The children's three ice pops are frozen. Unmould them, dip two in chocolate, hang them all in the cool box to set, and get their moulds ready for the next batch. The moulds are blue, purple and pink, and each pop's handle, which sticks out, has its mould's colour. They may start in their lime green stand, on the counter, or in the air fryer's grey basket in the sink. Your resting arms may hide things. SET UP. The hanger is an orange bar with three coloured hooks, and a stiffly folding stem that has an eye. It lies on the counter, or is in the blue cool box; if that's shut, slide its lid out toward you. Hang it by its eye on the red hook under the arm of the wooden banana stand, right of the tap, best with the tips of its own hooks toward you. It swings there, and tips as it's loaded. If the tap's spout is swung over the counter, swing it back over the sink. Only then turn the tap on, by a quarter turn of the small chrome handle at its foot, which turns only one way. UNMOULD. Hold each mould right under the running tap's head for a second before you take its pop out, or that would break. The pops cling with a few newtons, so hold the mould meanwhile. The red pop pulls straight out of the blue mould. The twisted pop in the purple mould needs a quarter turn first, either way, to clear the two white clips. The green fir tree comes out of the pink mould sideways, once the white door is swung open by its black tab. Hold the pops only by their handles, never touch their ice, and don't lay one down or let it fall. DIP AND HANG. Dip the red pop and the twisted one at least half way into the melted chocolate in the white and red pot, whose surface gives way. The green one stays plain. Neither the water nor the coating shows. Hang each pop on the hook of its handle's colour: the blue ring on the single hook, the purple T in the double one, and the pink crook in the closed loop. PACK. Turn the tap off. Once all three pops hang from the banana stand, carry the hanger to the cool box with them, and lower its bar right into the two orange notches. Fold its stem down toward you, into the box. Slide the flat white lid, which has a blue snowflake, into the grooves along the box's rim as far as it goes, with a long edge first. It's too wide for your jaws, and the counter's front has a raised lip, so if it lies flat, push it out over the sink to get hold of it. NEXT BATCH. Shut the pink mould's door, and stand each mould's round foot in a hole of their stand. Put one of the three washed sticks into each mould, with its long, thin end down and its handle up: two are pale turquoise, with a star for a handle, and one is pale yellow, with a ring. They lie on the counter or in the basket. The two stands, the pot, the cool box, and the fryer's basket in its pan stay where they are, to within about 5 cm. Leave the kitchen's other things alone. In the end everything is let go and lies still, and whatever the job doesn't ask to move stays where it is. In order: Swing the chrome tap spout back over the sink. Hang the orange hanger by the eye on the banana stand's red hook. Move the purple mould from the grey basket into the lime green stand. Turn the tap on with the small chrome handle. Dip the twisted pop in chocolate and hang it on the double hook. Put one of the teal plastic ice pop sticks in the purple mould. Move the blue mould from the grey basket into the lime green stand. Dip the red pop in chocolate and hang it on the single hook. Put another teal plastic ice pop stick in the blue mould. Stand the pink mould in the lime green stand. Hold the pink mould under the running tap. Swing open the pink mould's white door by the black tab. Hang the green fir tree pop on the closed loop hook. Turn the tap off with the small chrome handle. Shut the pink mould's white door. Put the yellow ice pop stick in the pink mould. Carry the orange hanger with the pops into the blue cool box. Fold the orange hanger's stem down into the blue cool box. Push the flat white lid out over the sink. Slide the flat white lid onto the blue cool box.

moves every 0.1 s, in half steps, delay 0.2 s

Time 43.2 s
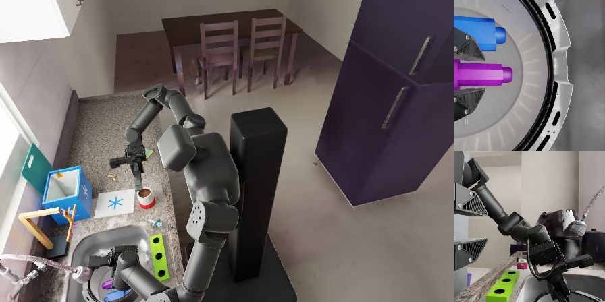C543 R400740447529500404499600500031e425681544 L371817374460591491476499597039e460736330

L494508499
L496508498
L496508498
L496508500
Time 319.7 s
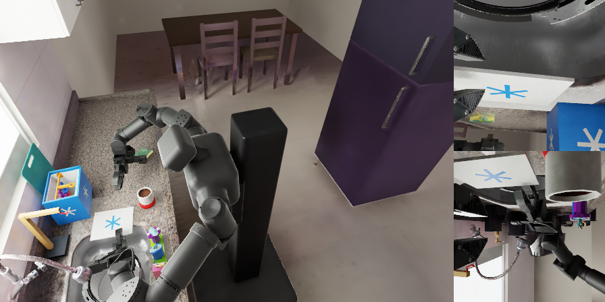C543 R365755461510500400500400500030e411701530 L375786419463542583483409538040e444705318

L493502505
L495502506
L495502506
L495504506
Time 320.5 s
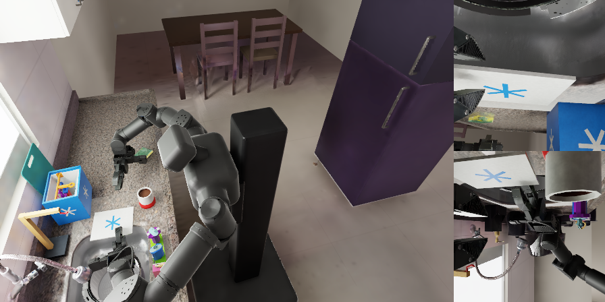C543 R365755461510500400500400500030e411701530 L374787421463542583483409538040e443706320

L498502502500500500460
L498502500500500500460
L498502500500500500471
L500504498500500500484
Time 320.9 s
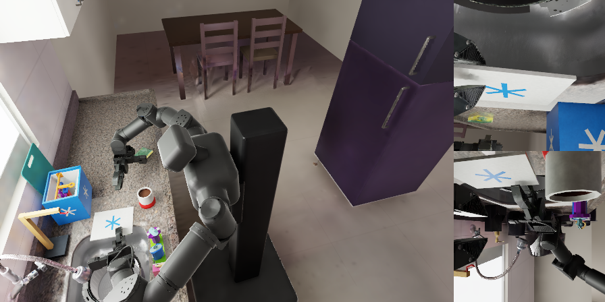C543 R365755461510500400500400500030e411701530 L373787422463542583483409538024e442706320

L500504496498500500483
L500504496498500500483
L500504498
L500504498
L500504498
L500504498
L500504498
L500504498
L500504498
L500504498
L500474498512500505490
L502444498525500511490
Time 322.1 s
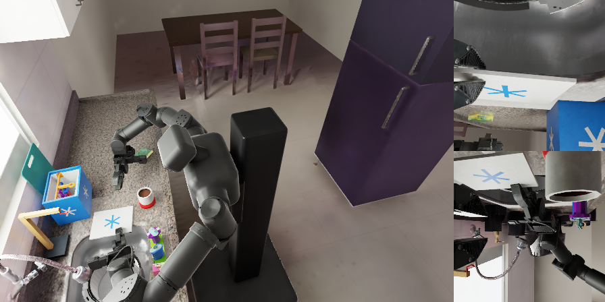C543 R365755461510500400500400500030e411701530 L373786422463542583483409538018e442706320

L504424500531502511485
L506420505531504511490
L507414507529508511494
L509408509529512511495
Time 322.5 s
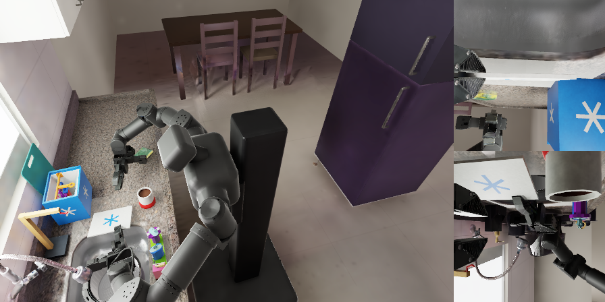C543 R365755461510500400500400500030e411701530 L373778422462528588488404526008e444706318

L503402510531514513495
L503402508529516513495
L501438506517510508495
L495468506508502505495
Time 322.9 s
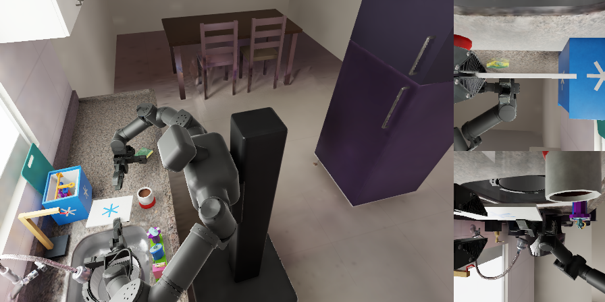C543 R365755461510500400500400500030e411701530 L377761423469506595497400505006e445705317

L498484504
L500484504
L500484504
L500484504
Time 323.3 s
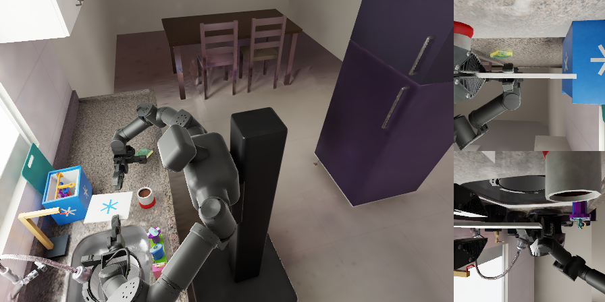C543 R365755461510500400500400500030e411701530 L376757423471502596499400501006e444704317

L500488504
L500492504
L500494502
hold
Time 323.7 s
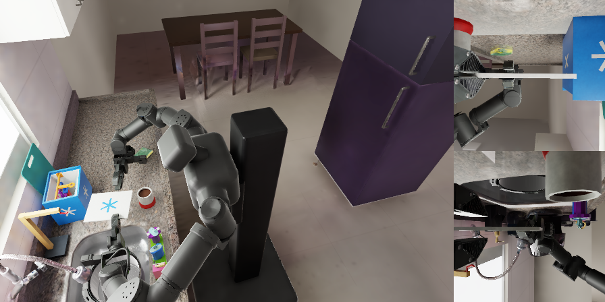C543 R365755461510500400500400500030e411701530 L376756423471500596500400500006e444704317

hold
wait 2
R494500485
R489500473500498500500
R489500467
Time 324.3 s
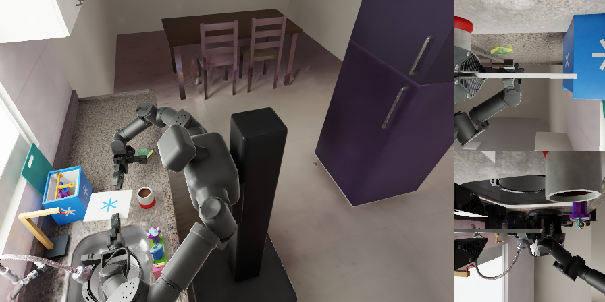C543 R365755461509500400500400500030e411701530 L376755424471500596500400499006e444704317

R492500477
R498500484
R502500484
R504498482
